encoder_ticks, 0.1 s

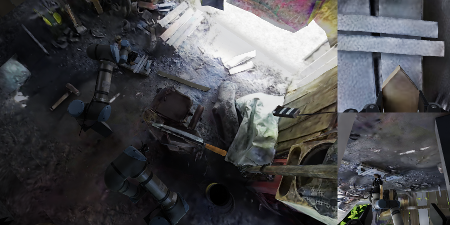R joints 6 -147 -142 77 70 -168, 172 63 424, 25 83 -50, -96 30 0, 79. L joints -45 -170 -69 -32 90 106, 606 859 88, -1 -1 -100, -88 -47 1, 48. Camera 207 -277 1946, 19 24 -95, 78 -62 0
2115,372,431,2927,2848,136,79,1531,114,1264,1688,3073,3256,48

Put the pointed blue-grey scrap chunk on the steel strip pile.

2115,372,431,2927,2848,136,79,1534,83,1290,1699,3073,3260,14
